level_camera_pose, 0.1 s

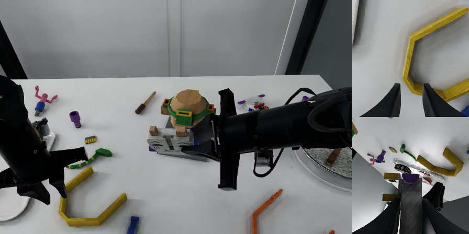R 22 306 291, -79 53 30, -10 38 -92, 20. L -235 401 254, 9 100 -4, 92 -6 40, 23. Camera 470, -1 65 76, 100 1 0
R505576323421553530490538408020 L441600314509600496592494540023

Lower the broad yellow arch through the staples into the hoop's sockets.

R505576323421553530490538408000 L440602316501600499597500526023
